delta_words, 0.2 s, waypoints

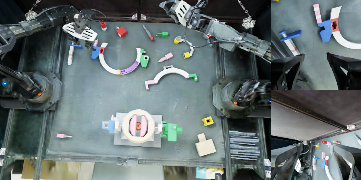R 115 708 537, -64 38 67, 54 84 5, 50. L -252 898 469, -3 100 -8, 91 0 -41, 45. Camera 1008, 0 96 27, 100 0 0

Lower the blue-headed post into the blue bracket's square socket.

R right 41 down 64 away 11 tipnear 13 cw 10 tipright 6 open 1 L left 67 down 17 away 25 tipnear 2 ccw 14 open 1
